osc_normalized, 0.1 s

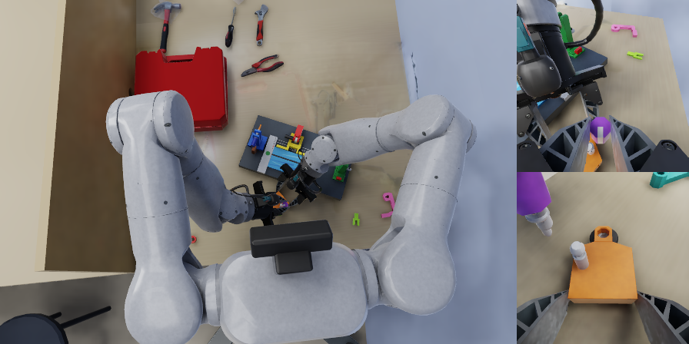R 250 -56 14, -36 53 -77, 84 55 -1, 52. L 209 -48 104, 12 -74 -66, -99 -17 1, 16. Camera 22 50 1057, 30 -3 -95, -10 -99 0

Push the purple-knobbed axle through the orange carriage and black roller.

[0.000, 0.000, 0.000, 0.000, 0.000, 0.000, 0.73, 0.003, 0.024, -0.014, 0.002, -0.001, 0.023, 1.00]
